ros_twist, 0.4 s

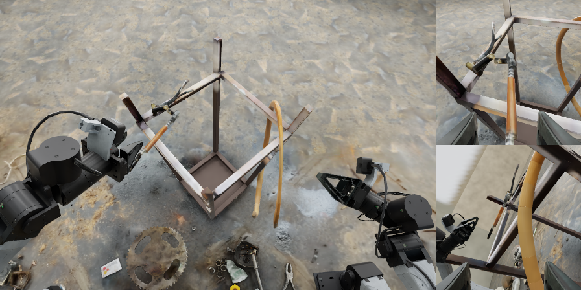R 239 -302 472, 61 79 8, 39 -21 -89, 56. L 327 169 561, 77 -52 -38, -57 -82 -3, 44. Camera 1 2 1088, 49 -6 -87, -8 -100 2

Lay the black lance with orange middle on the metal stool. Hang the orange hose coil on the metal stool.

right_twist: {linear: {x: 0.000, y: 0.000, z: 0.001}, angular: {x: 0.00, y: 0.00, z: 0.00}}
right_gripper: {position: 0.056}
left_twist: {linear: {x: 0.000, y: 0.001, z: 0.000}, angular: {x: 0.00, y: 0.00, z: 0.00}}
left_gripper: {position: 0.044}
